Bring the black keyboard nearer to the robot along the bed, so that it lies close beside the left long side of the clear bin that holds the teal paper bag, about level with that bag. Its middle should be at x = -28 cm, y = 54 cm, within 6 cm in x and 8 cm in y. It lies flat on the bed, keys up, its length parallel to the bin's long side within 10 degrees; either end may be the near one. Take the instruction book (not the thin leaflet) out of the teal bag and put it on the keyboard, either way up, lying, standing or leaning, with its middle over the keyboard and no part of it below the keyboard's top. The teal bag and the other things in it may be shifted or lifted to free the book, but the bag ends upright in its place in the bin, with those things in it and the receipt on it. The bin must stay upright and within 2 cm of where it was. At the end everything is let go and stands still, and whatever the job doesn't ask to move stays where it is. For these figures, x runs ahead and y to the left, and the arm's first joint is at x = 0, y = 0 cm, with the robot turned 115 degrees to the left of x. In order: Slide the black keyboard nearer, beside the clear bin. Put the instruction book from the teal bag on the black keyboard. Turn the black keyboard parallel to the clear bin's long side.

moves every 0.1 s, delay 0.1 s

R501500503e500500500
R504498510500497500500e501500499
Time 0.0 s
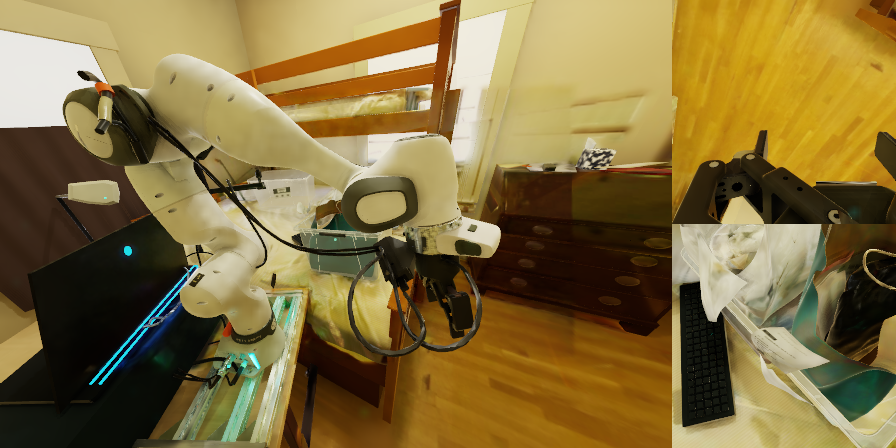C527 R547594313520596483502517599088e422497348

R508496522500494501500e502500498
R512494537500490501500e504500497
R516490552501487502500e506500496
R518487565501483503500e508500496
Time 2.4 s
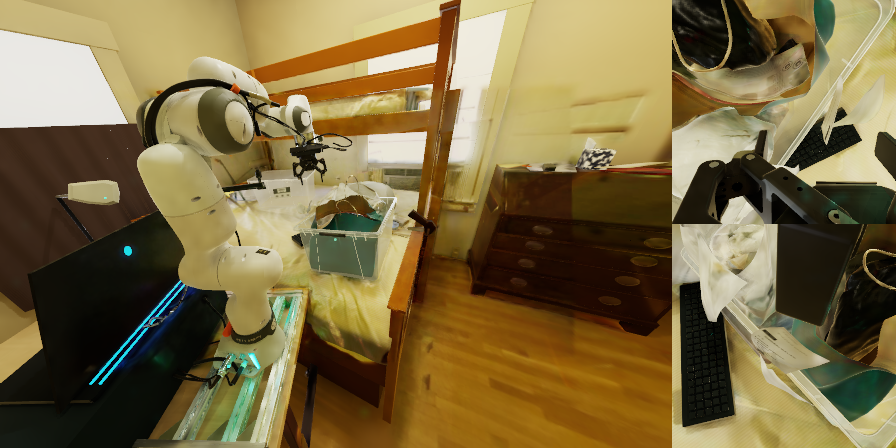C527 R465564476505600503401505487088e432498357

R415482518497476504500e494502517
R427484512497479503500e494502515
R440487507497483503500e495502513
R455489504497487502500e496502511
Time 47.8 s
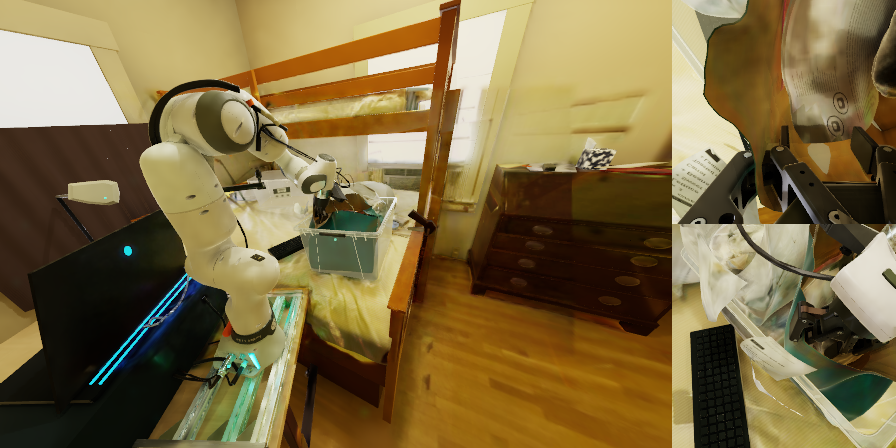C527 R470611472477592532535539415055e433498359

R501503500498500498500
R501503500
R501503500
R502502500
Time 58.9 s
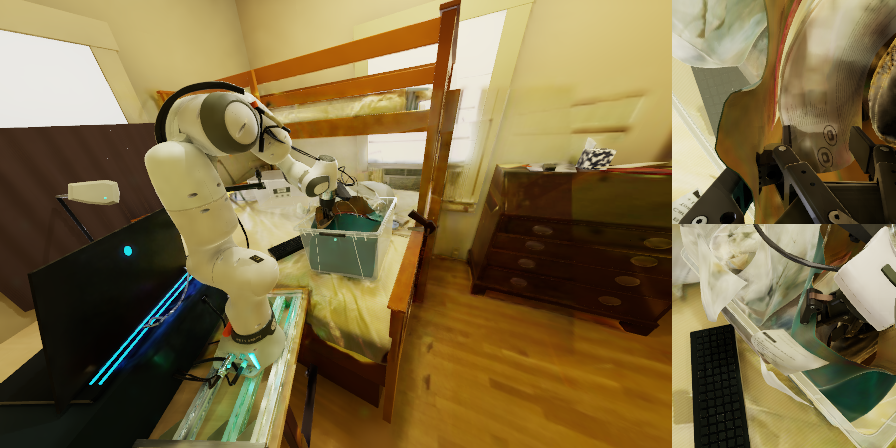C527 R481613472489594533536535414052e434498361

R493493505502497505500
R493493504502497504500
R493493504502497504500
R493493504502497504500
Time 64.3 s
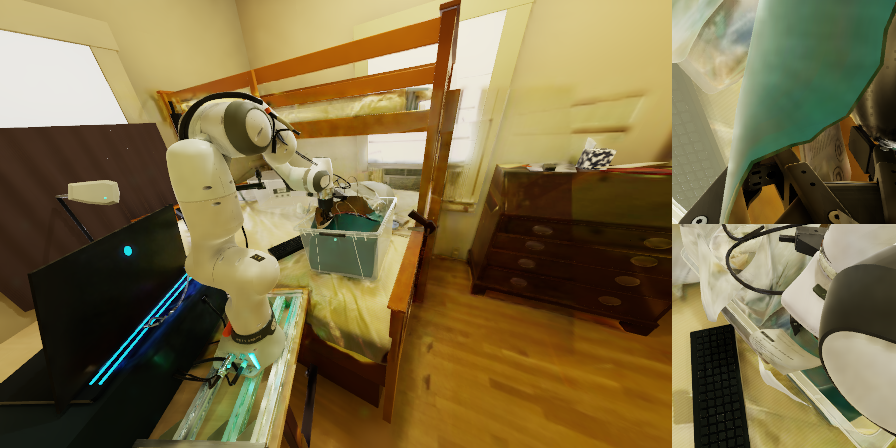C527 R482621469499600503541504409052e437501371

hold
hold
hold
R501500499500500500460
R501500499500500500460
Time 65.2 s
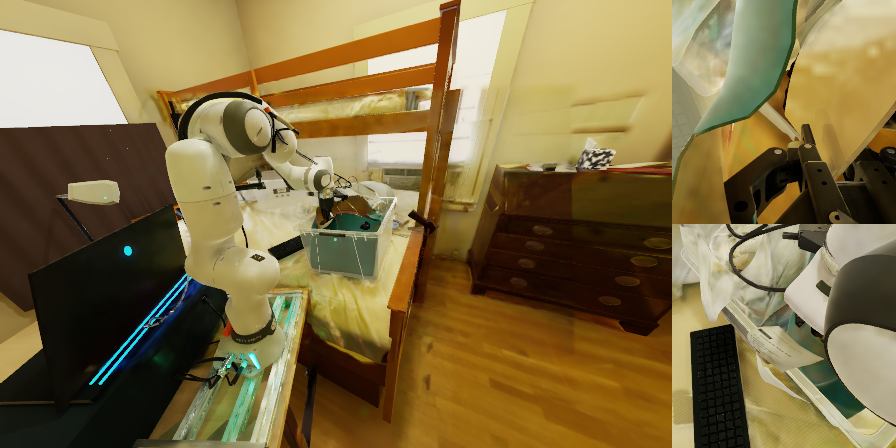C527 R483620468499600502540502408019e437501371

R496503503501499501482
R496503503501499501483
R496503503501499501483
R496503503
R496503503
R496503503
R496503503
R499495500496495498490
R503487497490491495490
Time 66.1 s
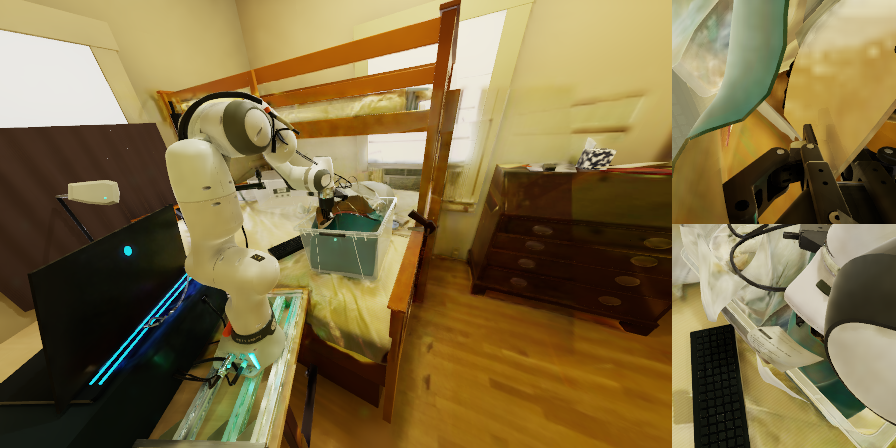C527 R483620467499600501540502408016e437501371

R506478496487489493490
R509471499486488492488
R511465502488489492490
R513463501488490492491
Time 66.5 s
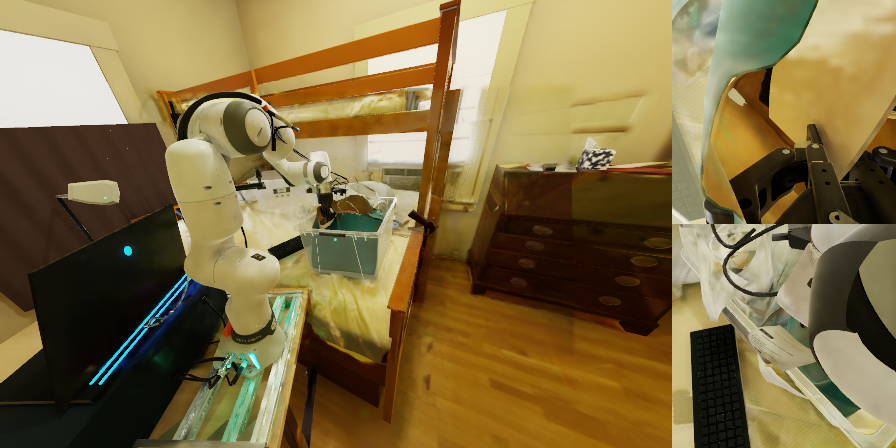C527 R484614464507599488549486414010e437501371

R513459501491493494491
R512456502493495496491
R510450503496496498491
R509445504498496500491
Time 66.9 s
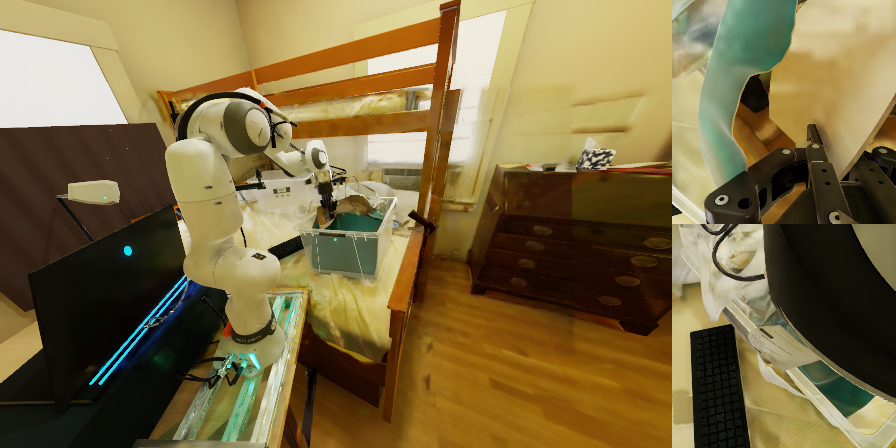C527 R488602463514597479552475418010e436501371

R507437503500496501491
R506431501500497501491
R505425499500497501491
R504422497500497501491
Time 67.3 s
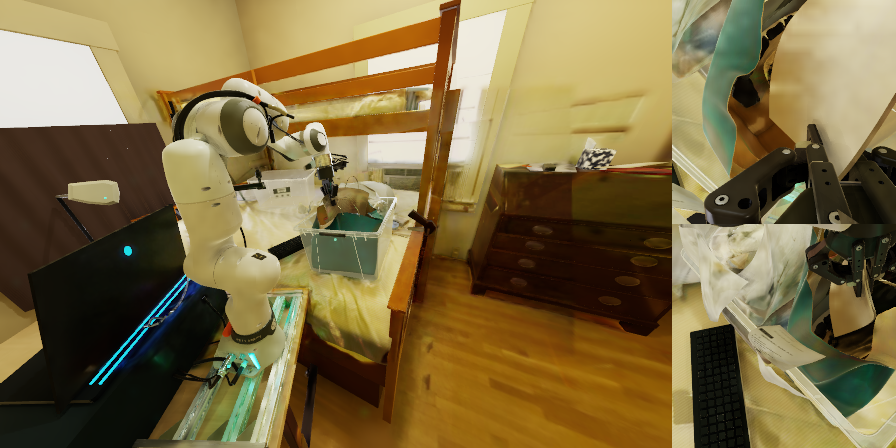C527 R491584464515596478552473419009e436500369

R503421497501496502491
R503421498501496502491
R503421499500496502491
R503422500500497502491
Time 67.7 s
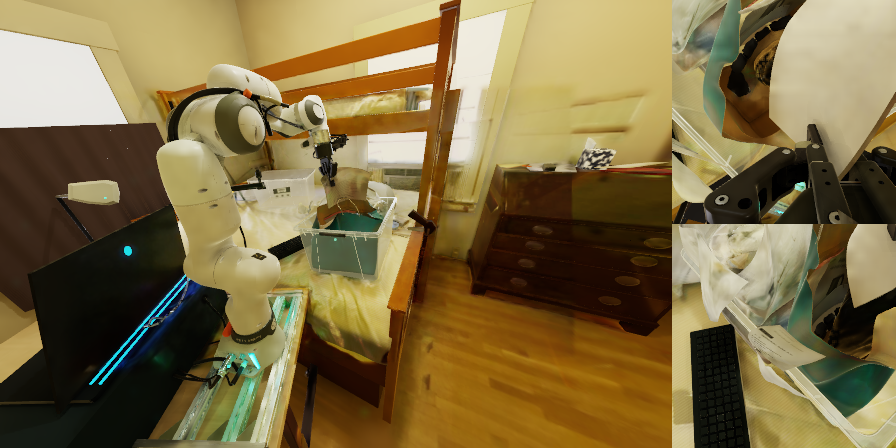C527 R492561462515596478552473419009e435500367

R503446503500497502491
R503471506500496502491
R504492509499496502491
R503502509499496502491
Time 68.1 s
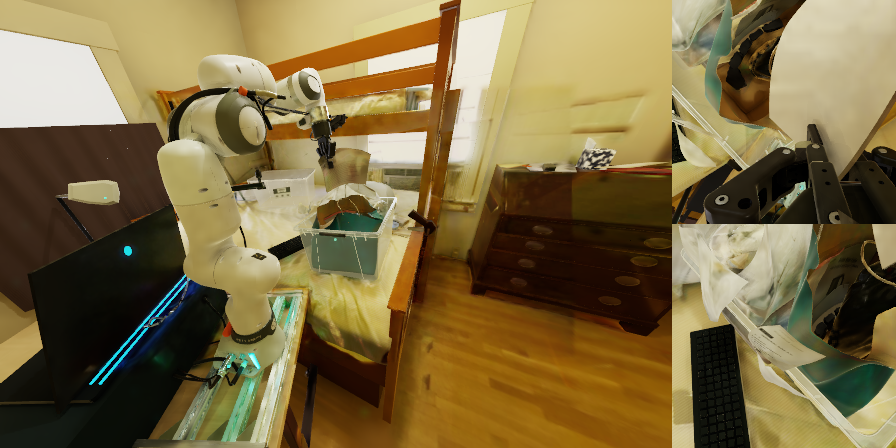C527 R492543460516597479551474418009e435500368

R503503508499497502491
R502501506499497502491
R502499504500497502491
R500498503
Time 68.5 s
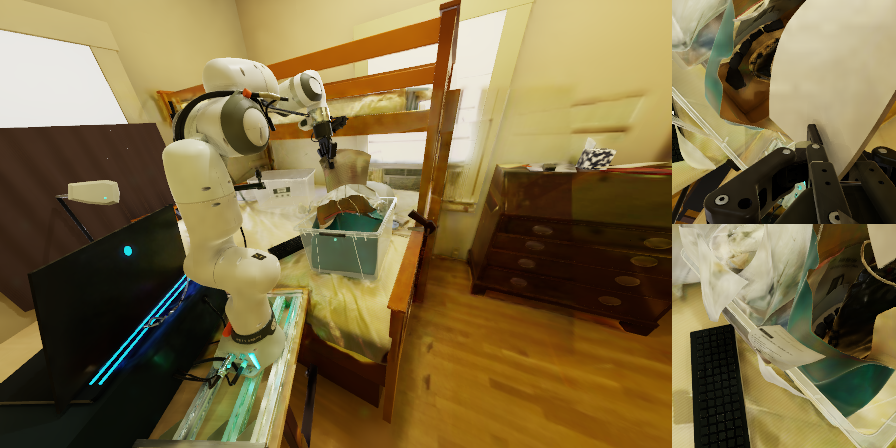C527 R493544461515596478553473419009e436500370

R498499501
R496499501
R496500500
R497501500
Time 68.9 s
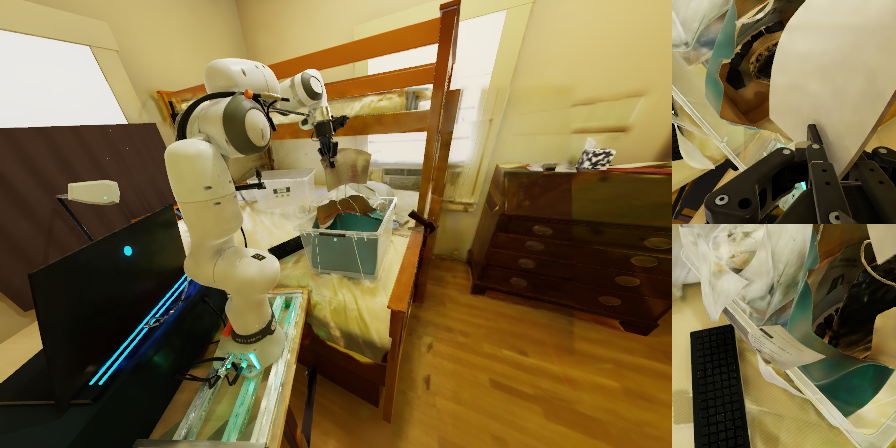C527 R493544462515596478554473420009e436501371

R498501499
hold
hold
hold
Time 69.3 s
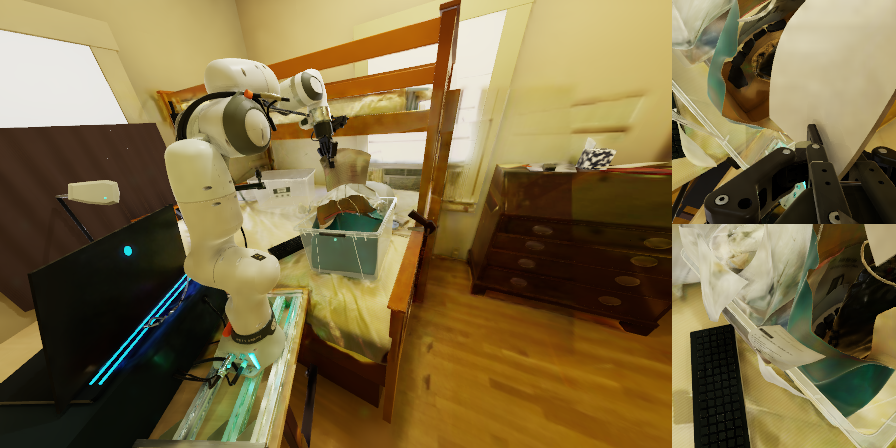C527 R493544462514597478555474420009e436501371

hold
R476497498502497500491
R452494498504494501491
R431491497506491501491
R421490495508490501491
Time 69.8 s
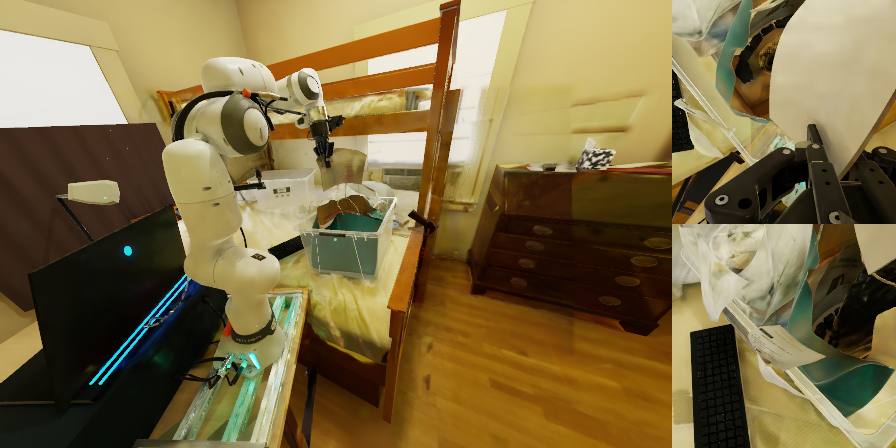C527 R486543463513597481558476422009e435500369

R419493498509490501491
R421497502509491501491
R425503510509492501491
R428507516509492502491
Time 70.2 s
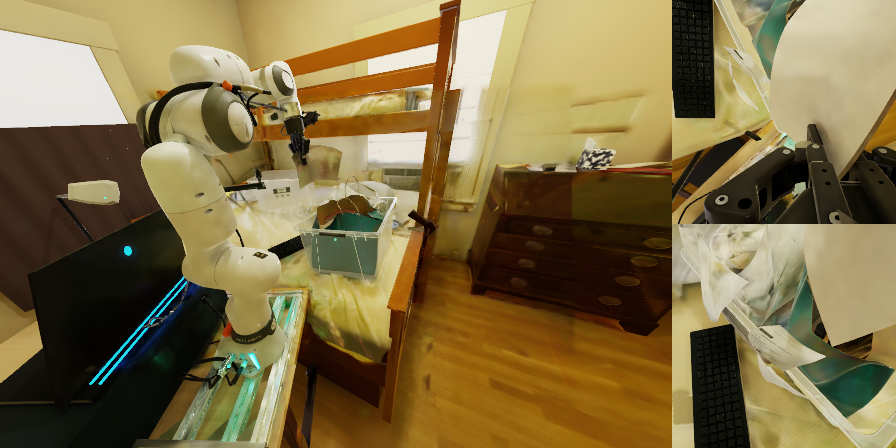C527 R460538464512599489569483429009e429498360

R430510522509492502491
R431511525509492502491
R431515527510493503491
R432519527510493503491
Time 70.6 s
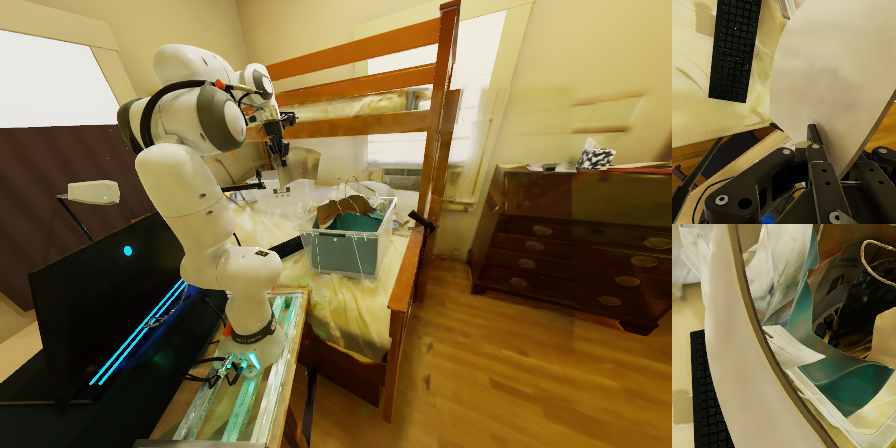C527 R437540471510599497577490437009e426498357

R438532526510493503491
R443543525510493503491
R455558522510494503491
R466569519510496503491
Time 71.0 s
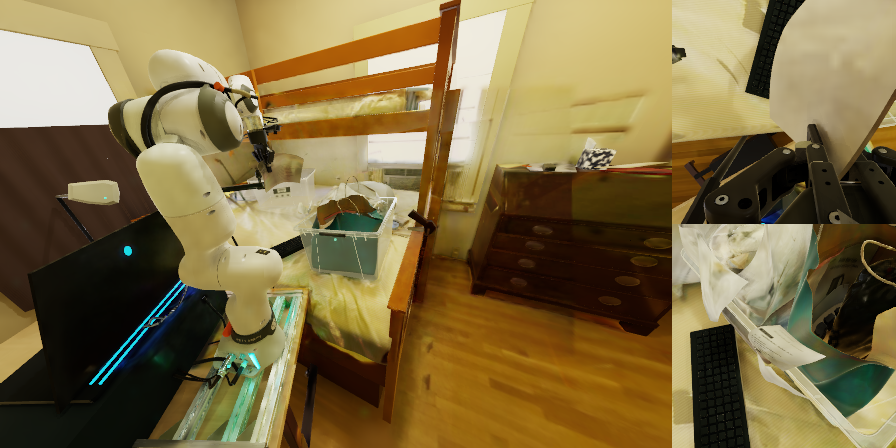C527 R418548479506600507583498444009e424498357

R479576513510497502491
R488580508509498502491
R494580504509499502491
R496579502509498502491
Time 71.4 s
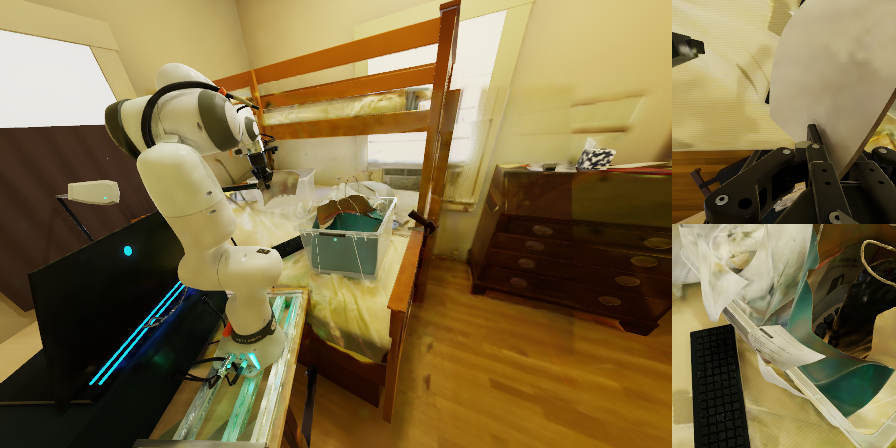C527 R411570485503599514586505449009e423498357

R496579502509498501491
R495579503508497501491
R494575504508497501491
R495570505508497501491
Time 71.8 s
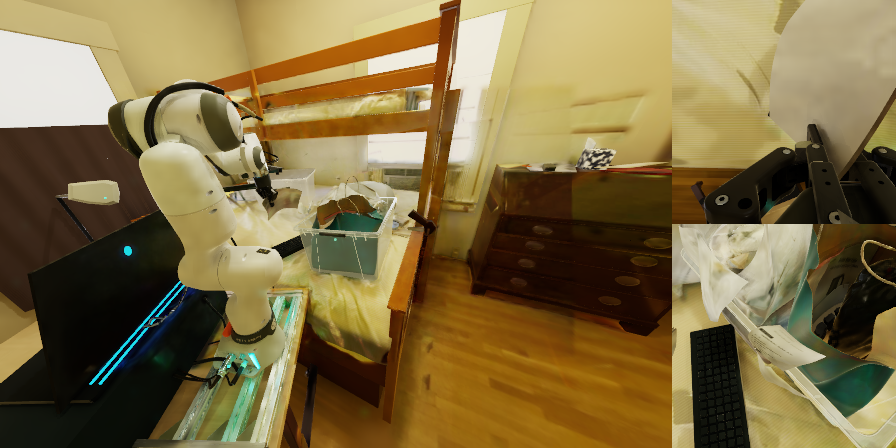C527 R410594487501598521586510450009e423498359

R496551505506497500491
R497533503505497499491
R498516503504497499491
R499506503504498498491
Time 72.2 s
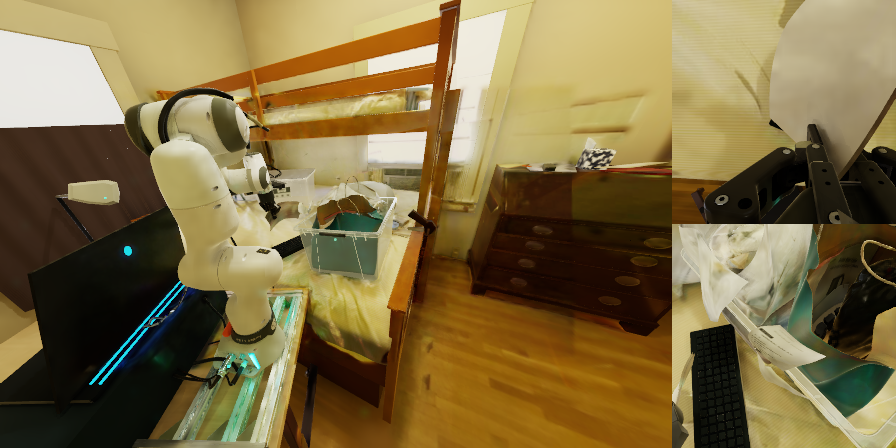C527 R409609488499597525586513451009e424499365

R499502502503498498491
R499502501503498498491
R500502501503498498491
R500502501503498498491
R500502500503498498491
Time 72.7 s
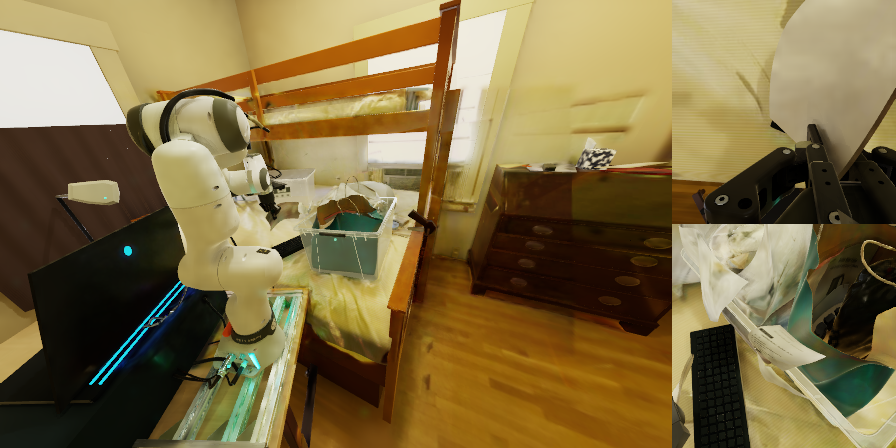C527 R409610488499597526587514452009e424499365

R499502499502498498491
R499501499
hold
hold
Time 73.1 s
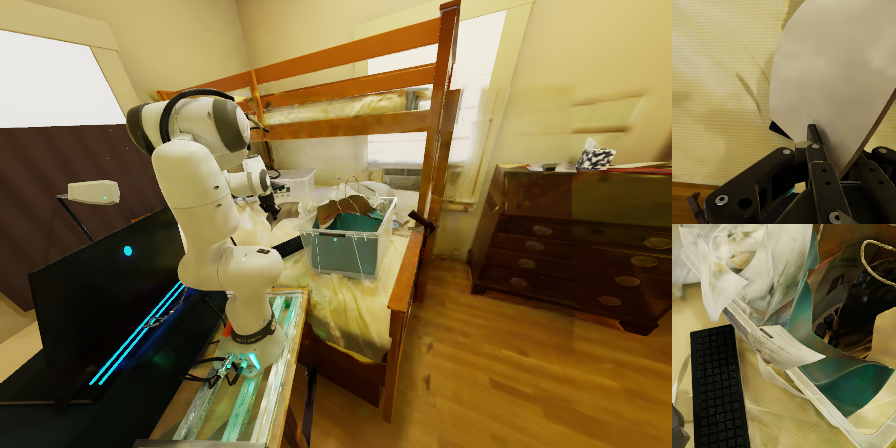C527 R409611488500596527588513454009e424499365

hold
hold
hold
hold
hold
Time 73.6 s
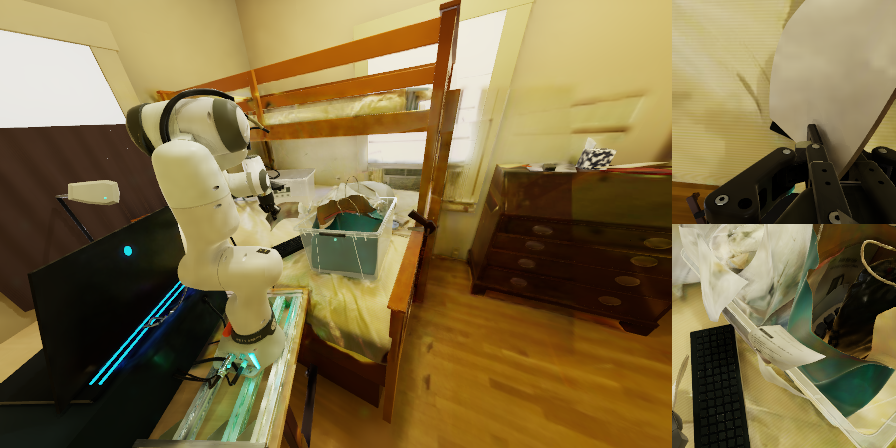C527 R408611488500596528588513454009e424499365

hold
R500503500e500500501
R500512501501499501491e501502507
R498526504502498503491e502504516
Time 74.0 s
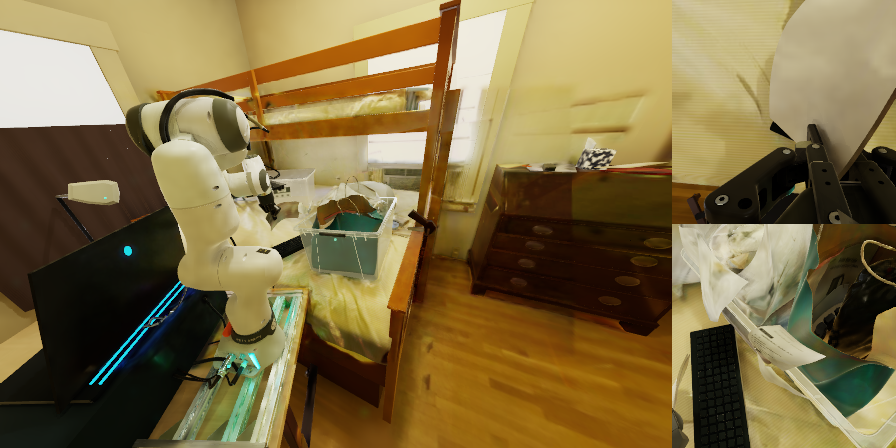C527 R409611488500596528588513454009e424499366

R497541506502498505491e504507528
R496555508503497508491e508511540
R496564509504496510491e514515549
R498567509506497512491e522519554
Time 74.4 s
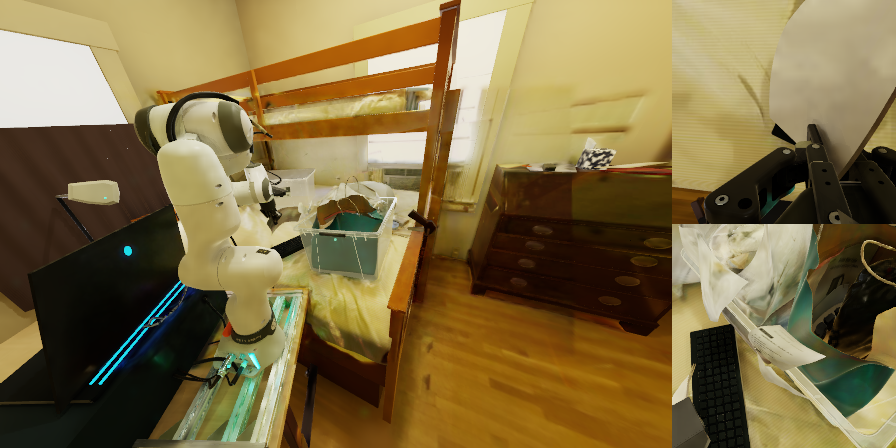C527 R408620489496595532588518455009e425500370

R499563508507499513491e531522554
R499555506509501514491e537525551
R499544505510502514491e542526545
R501533504511504513491e545527538
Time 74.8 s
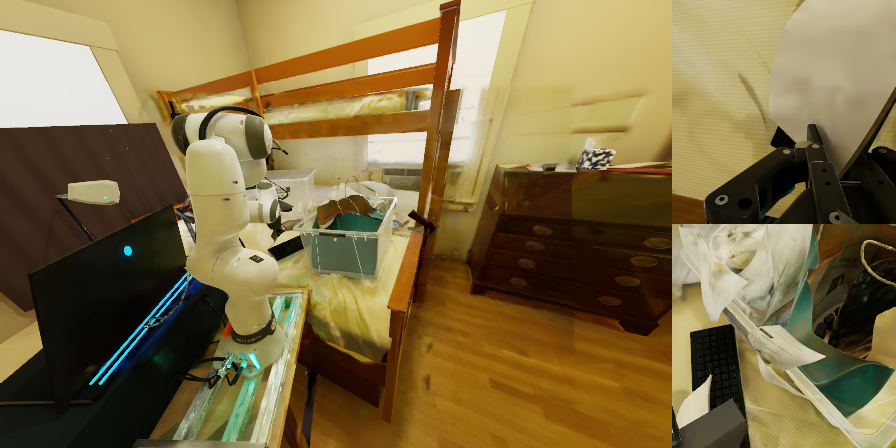C527 R408638489486591539585532458009e432505383

R503523504512505511491e545526531
R503514504511505510491e543524524
R503508504509505508491e538521518
R503504505506503506491e530516512
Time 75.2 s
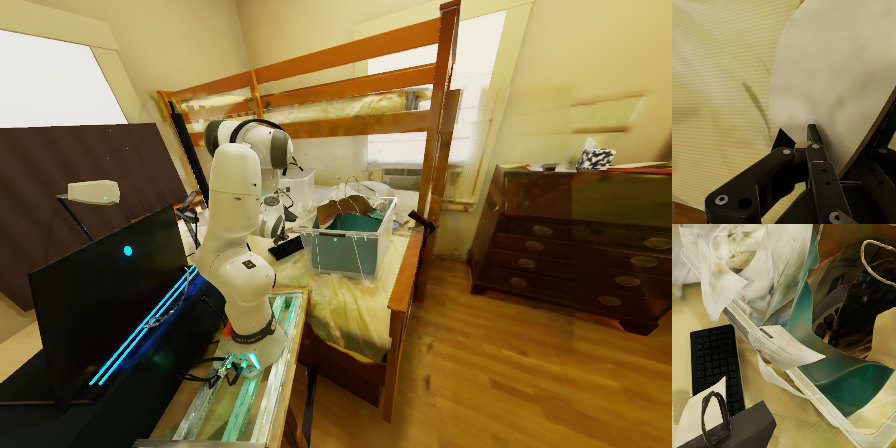C527 R409644489479584551579545458009e442511391

R502502505504502504491e520511508
R501501505502501502491
R499500505
R499499504
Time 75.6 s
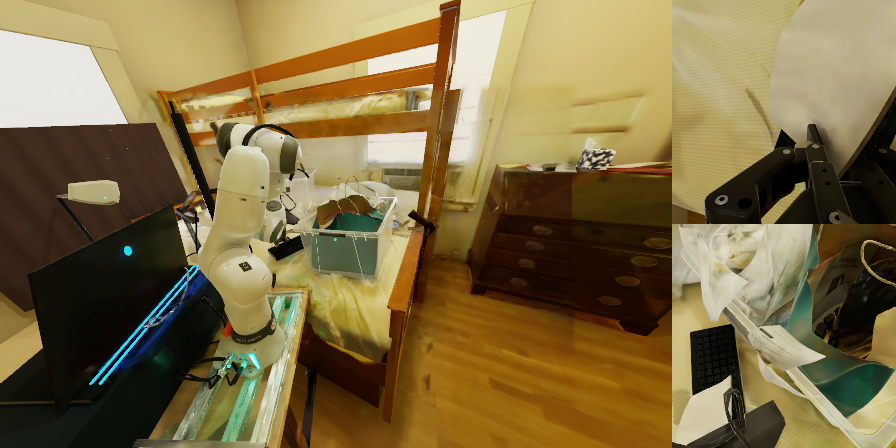C527 R410645489478581554576549457009e447514393

R499499504
R500500504
R501501504
R501501503
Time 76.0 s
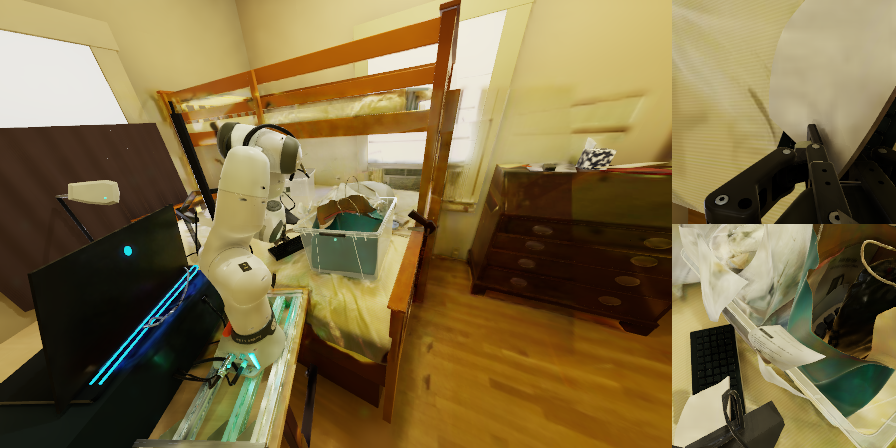C527 R410645489478581554576549458009e447514393

R500501503
R500500503
R500500503
hold
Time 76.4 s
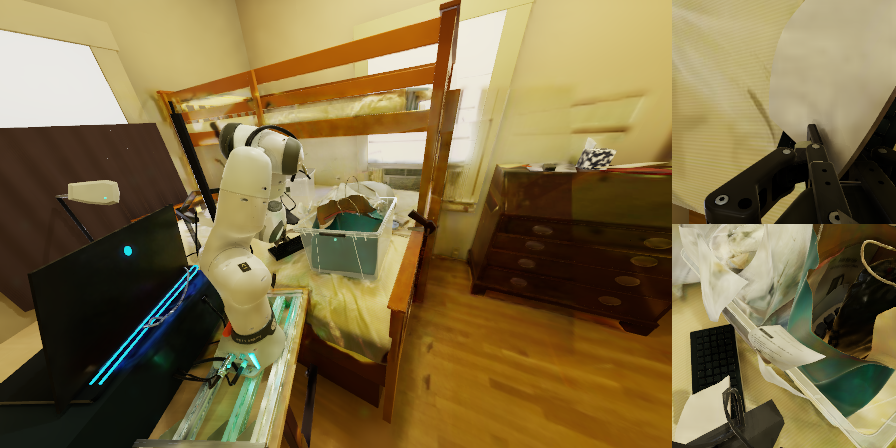C527 R410645490478581555576550458009e448514394

hold
hold
hold
hold
R500500499500500500540
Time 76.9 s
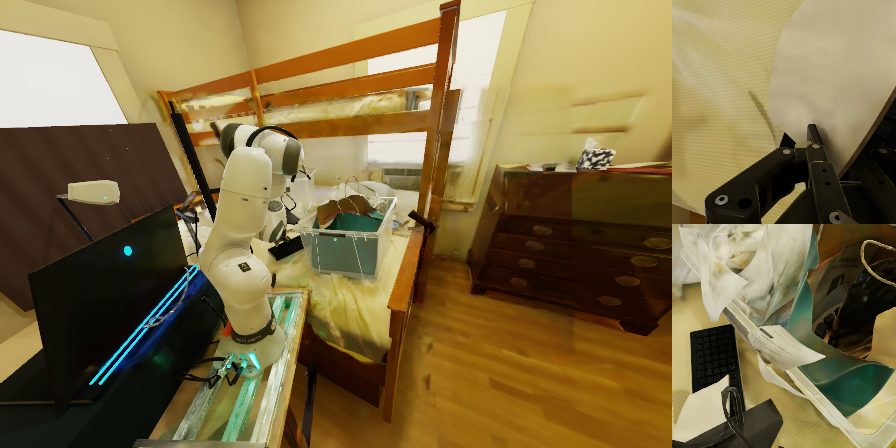C527 R410645490477581555576550458009e448515394

R500500499500500500540
R500500499500500500540
R500500499500500500540
R500500499500500500540
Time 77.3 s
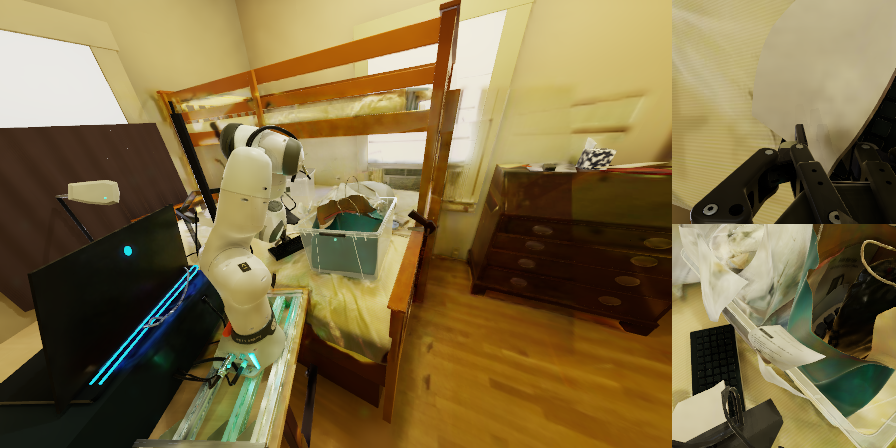C527 R410645490477581555576550458035e448515394

R500500499500500500540
R500500499500500500538
R500500499500500500529
R500500499500500500520
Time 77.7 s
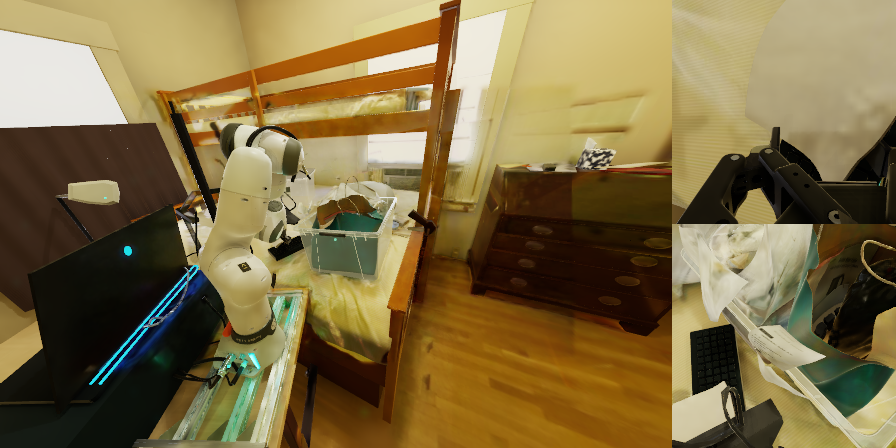C527 R410645490477581555576550458073e448515394

R500500499500500500510
hold
hold
hold
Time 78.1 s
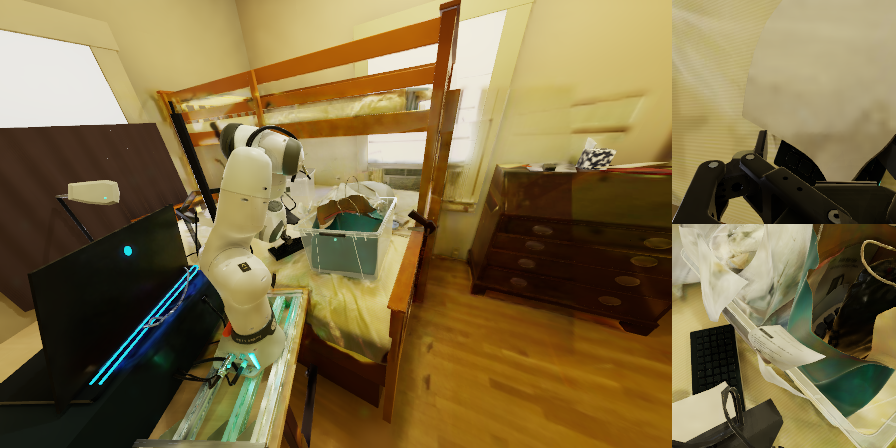C527 R410645490477581555576550458088e448515394

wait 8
R492499488
R484498477499500500500
R474493470496501500500
R470486468492503501500
R477483476493504500500
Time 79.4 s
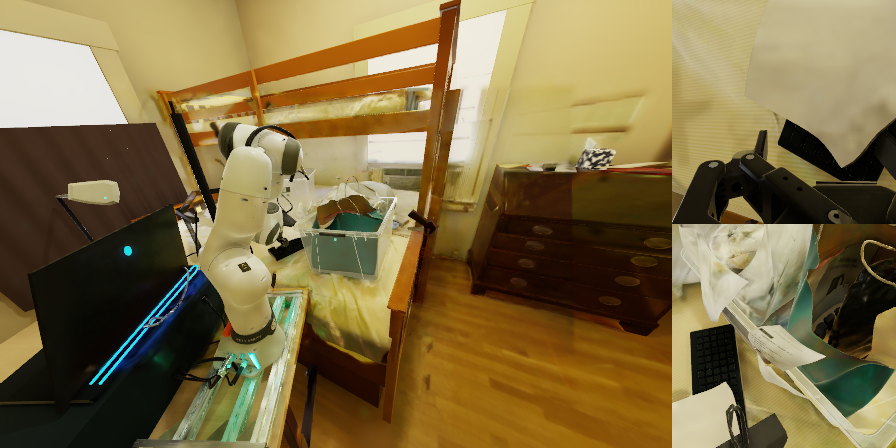C527 R404645485475581553576550458088e447513393

R477478489487506499474e451470463
R477476499481508499474e446471462
R473481514478509499460
R469484528478509499464
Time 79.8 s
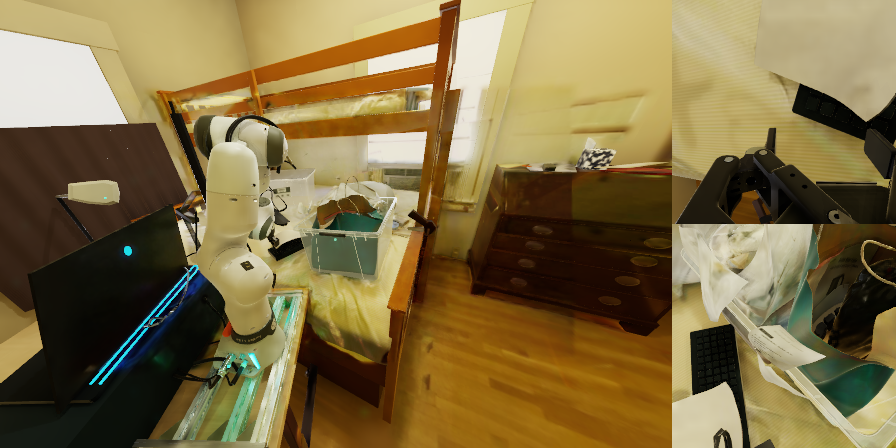C527 R396643480476587543573545449069e437508388

R473489529483507500474
R474502532484506501461
R478516533484506501471
R481522532485506501481
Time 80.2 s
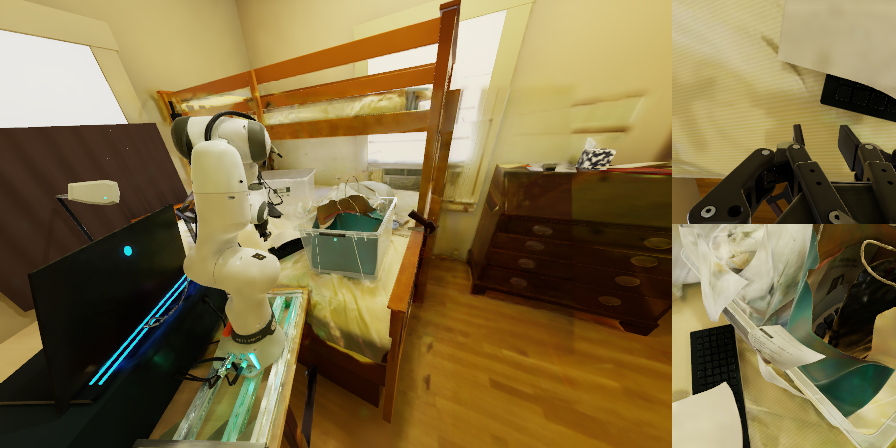C527 R387640487478593528569536437029e427507387

R482534532486505501476
R484541531488504501485
R487542529489503500486
R494546523492503500500
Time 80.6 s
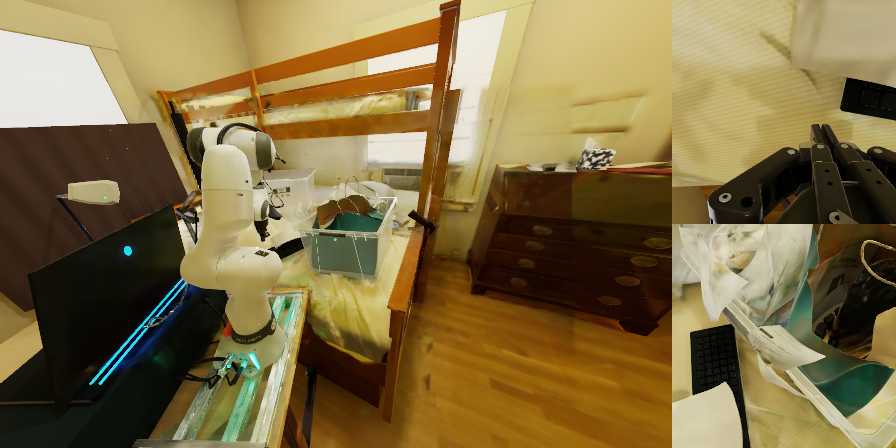C527 R382648493477596518566529430002e427514398

R499548518495502499500
R502543512497501499500
R502532511
R501522511
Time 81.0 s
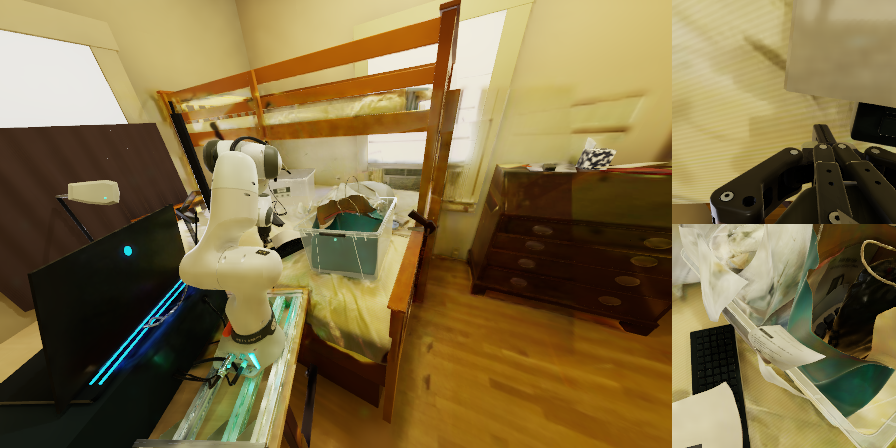C527 R382661496476596512564525428000e427522407

R501513511
R500507510
R504504502501500497500
R508503493500500495500
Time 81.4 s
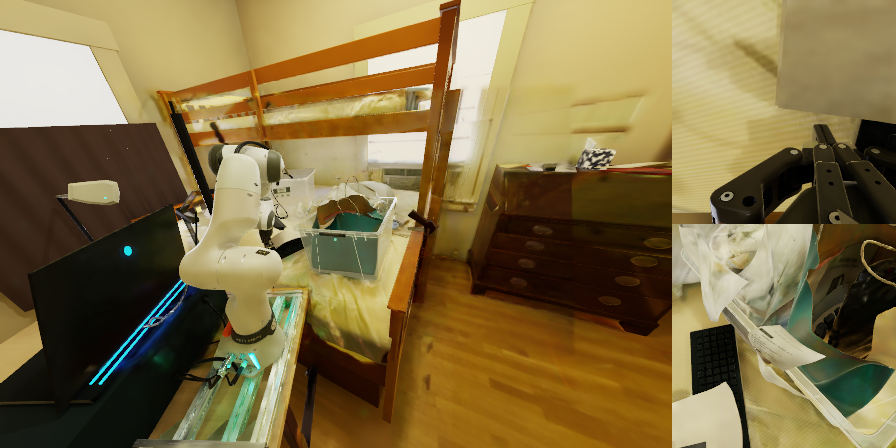C527 R382665497476596512564525427000e428525410

R512502486500500494500
R515501479500500494500
R517498475500501494500
R519495472500501493500
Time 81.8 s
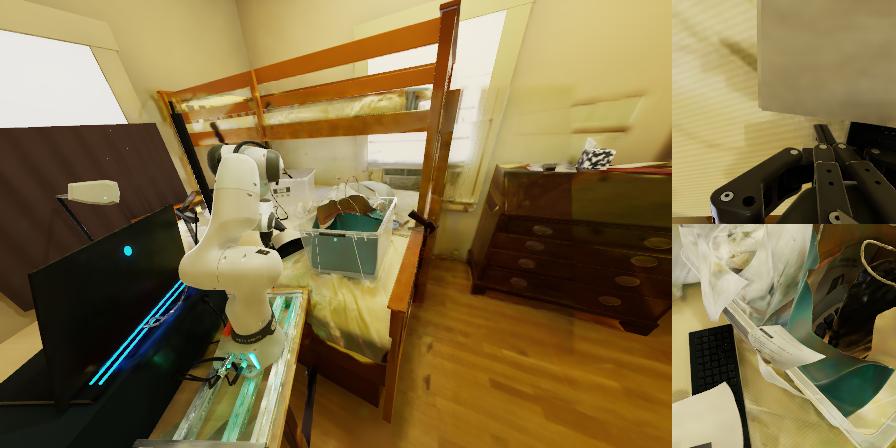C527 R384667493478597511565523428000e427525410

R521494471500501493500
R522494471500501493500
R524494471500501494500
R525494472500501495500
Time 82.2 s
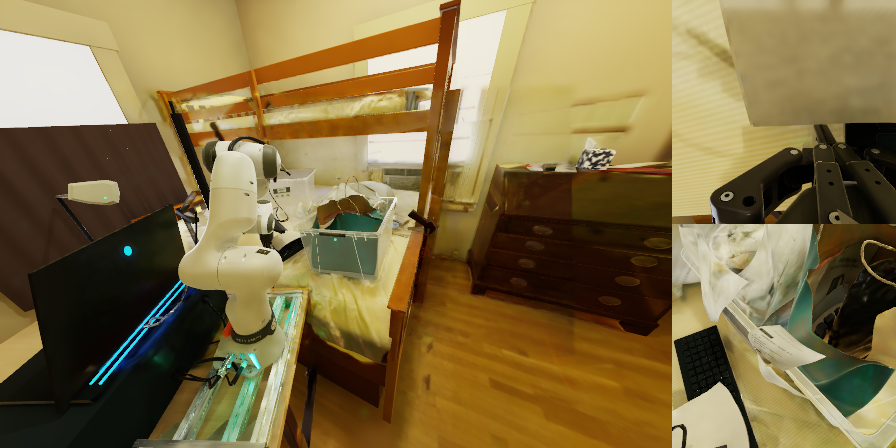C527 R388667486481598511566521428000e427521406

R525494475500501496500
R524493478500501496500
R522493481500501497500
R517493487
